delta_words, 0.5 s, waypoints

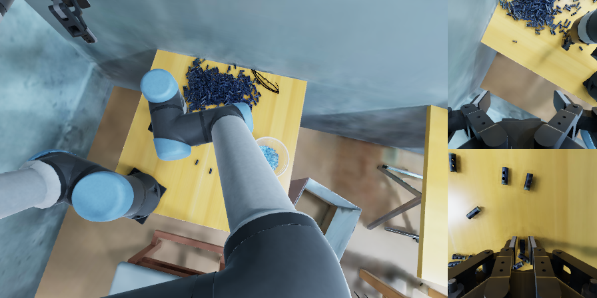R -145 697 225, 0 100 0, -95 0 32, 16. L -296 379 359, -2 100 1, 28 1 -96, 85. Camera 719, -1 98 20, 100 1 0

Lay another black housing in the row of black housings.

R up 3 near 1 tipaway 0 close 16 L right 1 up 1 tipaway 0
